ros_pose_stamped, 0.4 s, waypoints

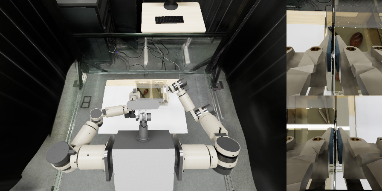R 581 -187 156, 45 3 -89, -2 -100 -4, 4. L 586 69 153, 70 -4 -71, -1 -100 4, 4. Camera -92 -6 1303, 48 1 -87, 0 -100 -1
right_pose: {position: {x: 0.5814, y: -0.1872, z: 0.1560}, orientation: {x: -0.972, y: 0.013, z: -0.233, w: 0.018}}
right_gripper: {position: 0.0039}
left_pose: {position: {x: 0.5857, y: 0.0687, z: 0.1534}, orientation: {x: 0.925, y: 0.002, z: 0.380, w: 0.022}}
left_gripper: {position: 0.0037}

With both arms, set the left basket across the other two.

right_pose: {position: {x: 0.6041, y: -0.1952, z: 0.1556}, orientation: {x: -0.972, y: 0.017, z: -0.233, w: 0.012}}
right_gripper: {position: 0.0000}
left_pose: {position: {x: 0.6095, y: 0.0600, z: 0.1530}, orientation: {x: 0.924, y: 0.003, z: 0.381, w: 0.022}}
left_gripper: {position: 0.0000}
